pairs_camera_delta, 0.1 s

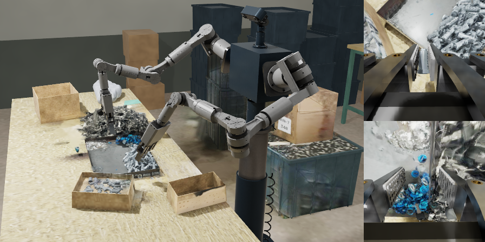R -353 43 2126, 8 93 37, -34 -32 88, 47. L -170 146 1737, -46 71 54, 54 -26 80, 12. Camera 845, 0 -94 -34

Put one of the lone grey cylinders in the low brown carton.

R: position x=+0 y=+0 z=+0 grip=-1 | L: position x=+44 y=+16 z=-42 rotation rx=+0.5 ry=-13.1 rz=-6.5 grip=-5
